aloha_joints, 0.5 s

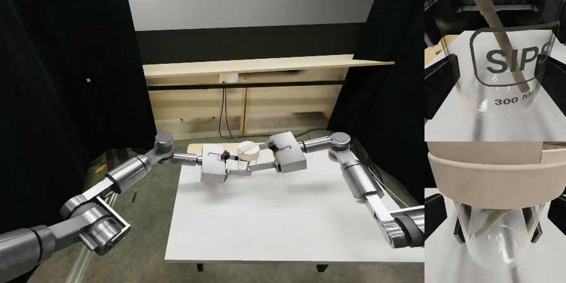R joints 155 -75 -110 -35 99 93 -83, 623 -140 121, 1 96 -27, 100 -1 0, 93. L joints -139 -105 125 -38 -98 57 88, 624 -127 86, 0 -98 -17, -100 0 -1, 71. Torso joints 26. Base. Camera 52 0 621, 81 0 -59, -1 -100 -2
[-2.428, -1.828, 2.188, -0.660, -1.712, 0.988, 1.542, 0.76, 2.711, -1.310, -1.915, -0.604, 1.730, 1.622, -1.448, 0.99, 0.026, 0.000, 0.000, 0.000]

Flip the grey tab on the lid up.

[-2.242, -1.569, 2.262, -1.090, -1.657, 0.779, 1.303, 0.68, 2.535, -1.323, -1.890, -1.000, 1.565, 1.282, -1.104, 1.00, 0.026, 0.000, 0.000, -0.002]
